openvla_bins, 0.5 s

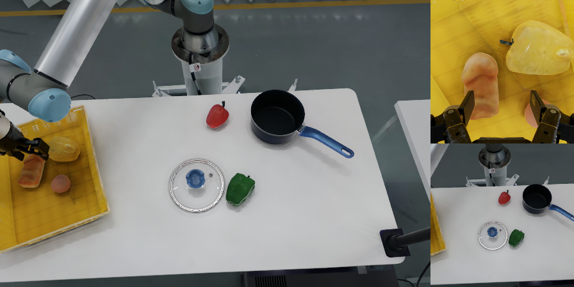R -538 40 881, 2 44 90, 100 0 -2, 71. Camera 895, -1 -44 -90

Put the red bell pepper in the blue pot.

234 91 137 127 135 142 244
